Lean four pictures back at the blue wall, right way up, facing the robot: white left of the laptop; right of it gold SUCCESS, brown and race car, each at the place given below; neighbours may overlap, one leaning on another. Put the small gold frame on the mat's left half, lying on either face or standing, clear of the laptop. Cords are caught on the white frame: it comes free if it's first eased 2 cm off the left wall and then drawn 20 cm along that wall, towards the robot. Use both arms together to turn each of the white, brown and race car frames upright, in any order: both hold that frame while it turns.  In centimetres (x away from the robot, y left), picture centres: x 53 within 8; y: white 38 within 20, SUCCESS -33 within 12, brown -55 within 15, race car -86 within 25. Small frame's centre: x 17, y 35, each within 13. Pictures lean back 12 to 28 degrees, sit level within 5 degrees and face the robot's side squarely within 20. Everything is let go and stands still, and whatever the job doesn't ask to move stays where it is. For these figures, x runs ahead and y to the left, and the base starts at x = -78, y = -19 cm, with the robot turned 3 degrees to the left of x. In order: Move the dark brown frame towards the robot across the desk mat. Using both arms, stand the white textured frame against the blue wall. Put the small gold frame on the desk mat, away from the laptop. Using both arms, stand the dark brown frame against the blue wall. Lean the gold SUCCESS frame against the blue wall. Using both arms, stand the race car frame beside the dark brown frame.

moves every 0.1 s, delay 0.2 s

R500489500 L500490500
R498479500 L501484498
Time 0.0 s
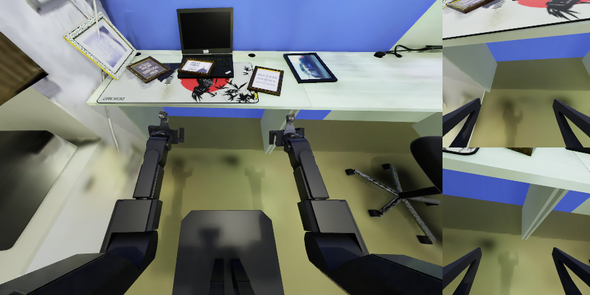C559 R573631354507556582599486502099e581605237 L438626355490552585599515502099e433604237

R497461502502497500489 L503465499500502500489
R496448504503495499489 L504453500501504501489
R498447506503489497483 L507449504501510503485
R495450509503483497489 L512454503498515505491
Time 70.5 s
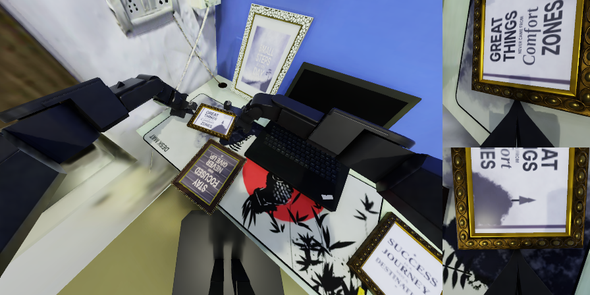C560 R515622346463592515538500592000e594565292 L465620368547585524467542415000e409546298

R501498499501498504500 L506501500499504497500
R508496498 L502496504500503498500
R513494497 L497494506
R511494496 L498495504
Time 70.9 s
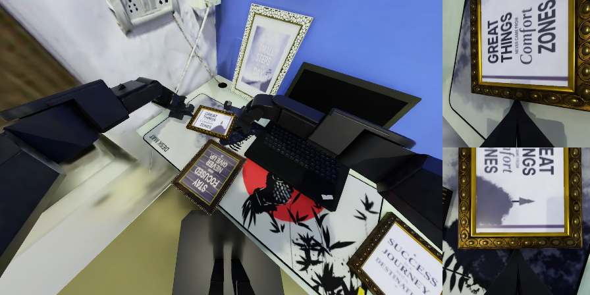C560 R514622346460590516536500593000e595565292 L463622367551583520465542416000e410546298

R509483498 L497483505
R505471498 L498471505
R502473501502501502500e508498496 L501472506
R503482505503501502500e506500496 L500482505503501498500
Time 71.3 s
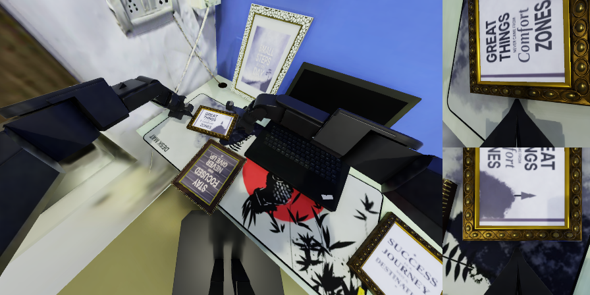C560 R516619344460591514535501593000e597565291 L463620367551584517464539415000e410544299

R503489505502501502500 L499493501
R503494502 L498494501
R503494502 L498495501
R503494502 L498495501
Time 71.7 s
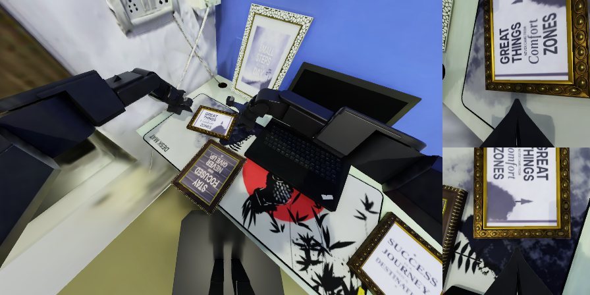C560 R516616345459590515536501593000e598565290 L464616368552583519464541417000e409542299

R504496501 L498496500
R504498501 L500497500
R503500501
hold
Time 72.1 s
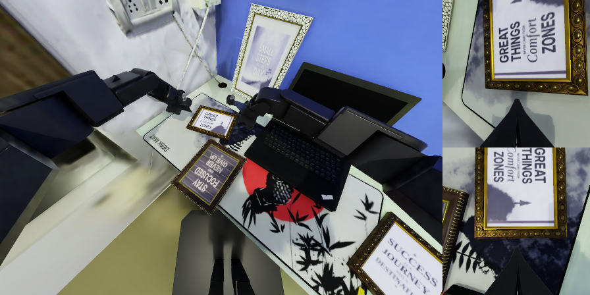C560 R516614345458589516536500593000e598564290 L463616368552583519464542417000e409542299

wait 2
R501490498 L500489500
R502480497501500500500 L500479499499499500500
R508475488508500499514 L499475493498495496514
R514475480513499497508 L500477487497491492507
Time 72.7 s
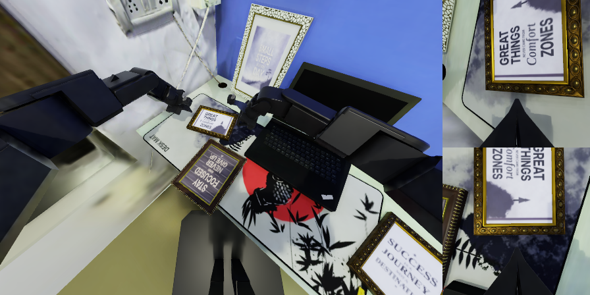C560 R518612344460590517537499593000e601564288 L463613367553583517464540416000e406542297

R518483466516498495511 L497488478495489490507
R519490461517498494505 L498501470492489489500
R516491455516496495510 L499504469492489489508
R517490458516497494508 L499499472493488489507
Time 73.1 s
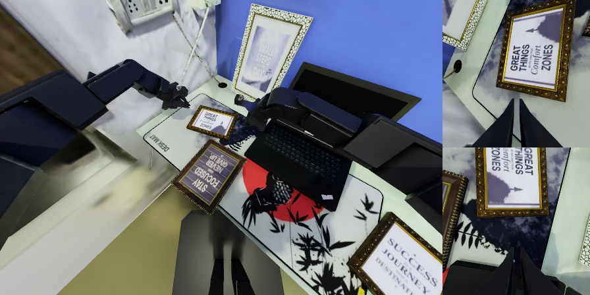C560 R526605338467587536538478590011e609563282 L463604362560577522483539410008e399544291

R517491457516497494512 L499497473494488489509
R516494455516497494509 L498498472493488490506
R517496454514497494511e522503461 L499499471492489490509
R517496454514497494508 L500499471493489490506
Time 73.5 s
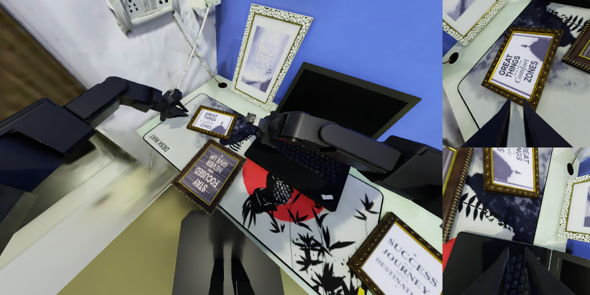C560 R537600324478575562533446577026e622564266 L463603350569567526510527404019e390553277

R518494457515498495512 L500499470493489490509
R519494458514498495509 L500500468493489490506
R519497457513499494512 L500499469493489489509e487511465
R519500456512499494508 L501498468493490489506e488509465
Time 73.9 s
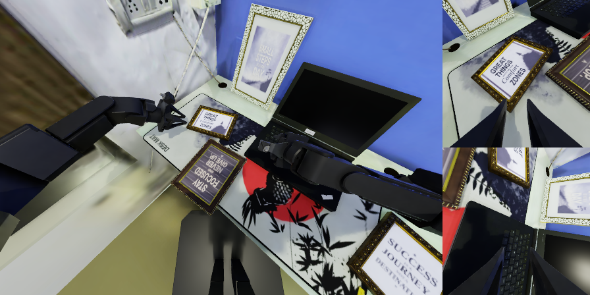C560 R546597311484560578527426562037e629564252 L463601341574559532529515406028e384556266

R519500457513498494511 L502497469493488489509
R522501457512499493508 L502497469493489490507
R522503458511500493512 L502497468492490489509
R522503460512500493509 L503497469492489489506
